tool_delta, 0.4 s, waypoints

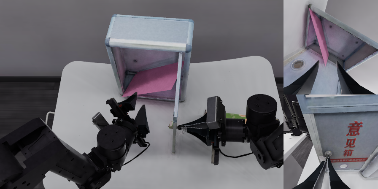R 59 705 283, -98 15 14, 15 4 99, 4. L -57 693 355, 32 24 92, -38 -85 35, 44. Camera 845, -6 88 48, 100 7 0

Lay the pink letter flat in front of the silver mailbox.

R500500500500500500496 L504471513493505476497
